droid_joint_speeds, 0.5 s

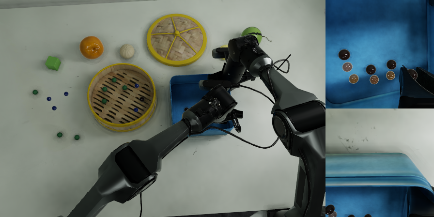R joints 13 131 -101 1 70 14, 423 -196 26, -8 0 -100, -2 -100 1, 3. L joints -55 142 -128 3 69 -46, 321 -142 40, 14 -14 -98, -18 -98 12, 15. Camera 56 34 855, 35 -1 -94, -7 -100 -1

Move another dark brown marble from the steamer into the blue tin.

[0.00, 0.00, 0.00, 0.00, 0.00, 0.00, 1.00, 0.00, 0.03, 0.05, 0.00, -0.08, 0.00, 0.91]
